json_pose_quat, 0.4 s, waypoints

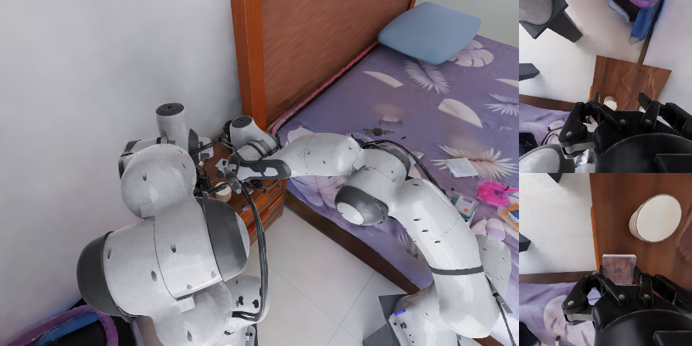R 533 201 33, -1 -5 -100, 76 65 -4, 69. L 400 393 209, 0 0 -100, 57 82 0, 89. Camera -208 215 1053, 62 -5 -79, -7 -100 0
{"right": {"position": [0.533, 0.201, 0.033], "rotation": [0.005, 0.420, 0.907, -0.026], "gripper": 0.069}, "left": {"position": [0.400, 0.393, 0.209], "rotation": [0.002, -0.299, -0.954, 0.000], "gripper": 0.089}}

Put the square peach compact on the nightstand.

{"right": {"position": [0.542, 0.209, 0.007], "rotation": [0.003, 0.420, 0.908, -0.009], "gripper": 0.029}}
